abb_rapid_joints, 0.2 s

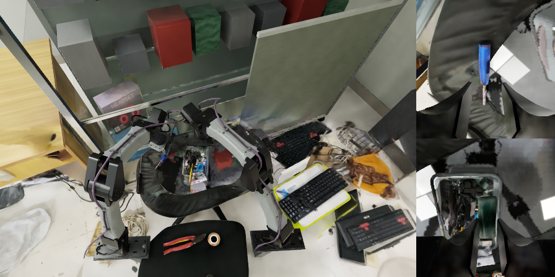R joints 39 130 131 -75 15 40, 378 -25 535, 36 -3 -93, -5 -100 1, 23. L joints -20 112 89 -46 3 8, 396 162 480, 32 -18 -93, -49 -87 0, 38. Camera -150 -11 1383, 56 -4 -83, -5 -100 1
T_ROB_R: MoveAbsJ [39.4,130.3,130.5,-75.0,14.6,40.3], vmax, fine, tool0;
T_ROB_R: g_MoveTo 23.1;
T_ROB_L: MoveAbsJ [-19.9,112.2,89.4,-46.1,3.4,8.4], vmax, fine, tool0;
T_ROB_L: g_MoveTo 38.2;

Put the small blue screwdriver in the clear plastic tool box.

T_ROB_R: MoveAbsJ [39.6,129.4,121.8,-65.3,14.4,40.5], vmax, fine, tool0;
T_ROB_R: g_MoveTo 0.0;
T_ROB_L: MoveAbsJ [-19.4,114.3,84.4,-37.7,3.2,9.0], vmax, fine, tool0;
T_ROB_L: g_MoveTo 37.6;
